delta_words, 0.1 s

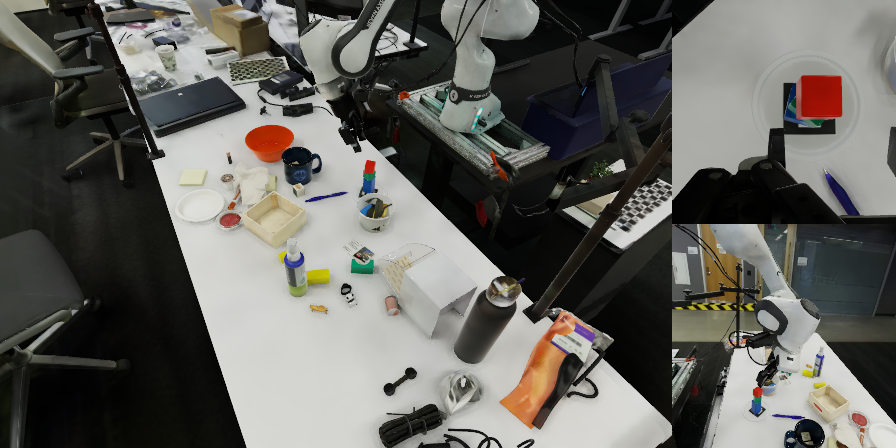R 70 661 954, 40 91 -10, -26 0 -97, 56. Camera 848, 0 73 69, 100 0 0

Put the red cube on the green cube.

done
